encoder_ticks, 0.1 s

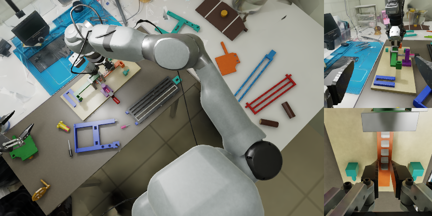R joints -136 -92 78 49 38 -29 -76, 606 -39 46, 4 -22 -98, 98 20 -1, 18. L joints 128 16 -70 -73 -97 -22 71, 526 328 213, 41 -90 -17, -91 -42 0, 79. Camera 98 34 1074, 22 -14 -96, -55 -84 0
496,1006,2937,2608,2481,1714,1186,18,3502,2229,1255,1217,941,1798,2856,79

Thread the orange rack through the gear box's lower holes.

484,1006,2967,2603,2450,1704,1173,0,3502,2229,1255,1217,941,1798,2856,80
